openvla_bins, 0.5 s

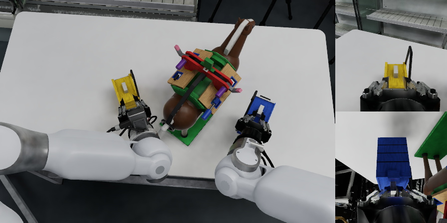R 263 2 948, 39 -47 79, -89 -40 20, 12. L -121 -41 1015, -28 -52 81, 94 -32 12, 30. Camera 1081, 0 -35 -94

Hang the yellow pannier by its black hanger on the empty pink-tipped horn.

128 128 128 128 128 128 0 123 116 147 128 129 128 86
